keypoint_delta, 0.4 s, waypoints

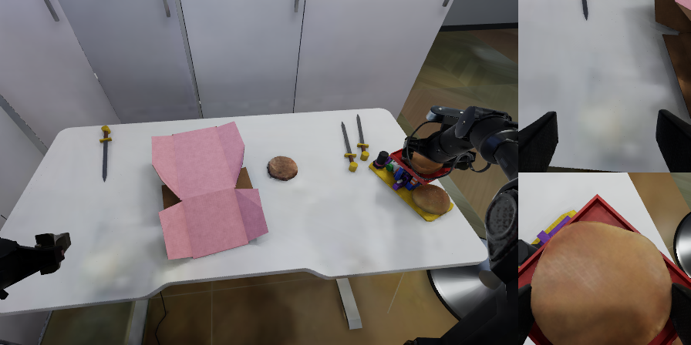R 424 493 475, 16 86 48, 95 0 -31, 91. L -349 391 187, -14 70 70, 98 1 19, 70. Camera 607, 0 76 65, 100 0 0

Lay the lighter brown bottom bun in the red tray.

R500501500491500503509500497 L500500500504501500495500499
